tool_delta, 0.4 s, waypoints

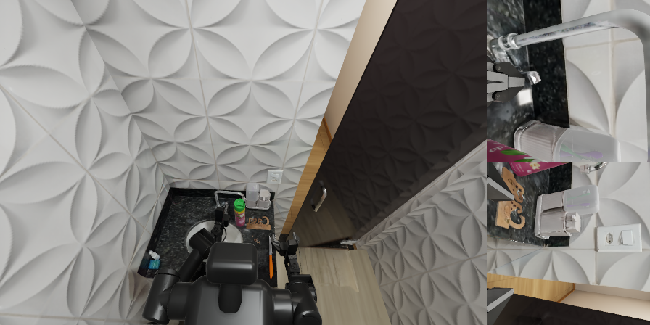R 208 1064 400, -7 26 96, 100 1 7, 107. L -113 1105 566, 19 34 92, 98 0 -20, 0. Camera 1187, 0 76 65, 100 1 0

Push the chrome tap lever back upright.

L507496506500500500500
